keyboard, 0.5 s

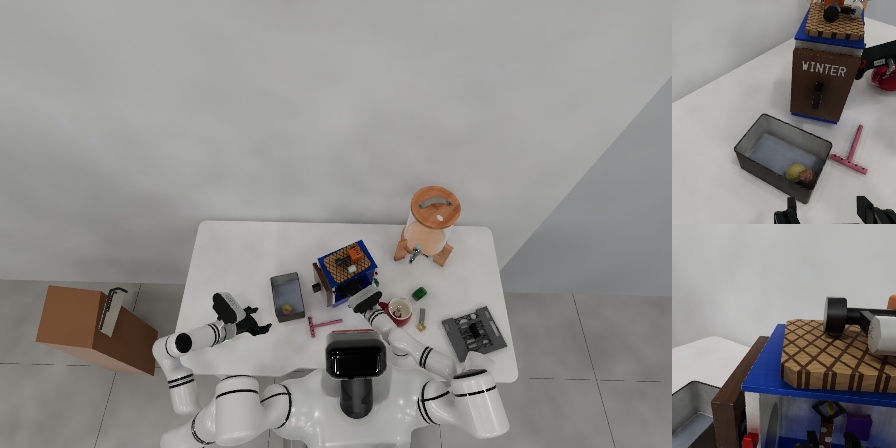R 23 1288 527, -48 42 77, 85 -1 53, 29. L -234 1236 373, 47 77 43, 68 0 -74, 62. Camera 1396, 0 87 50, 100 0 0

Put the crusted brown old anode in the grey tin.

R> a8 f7 w13 x2
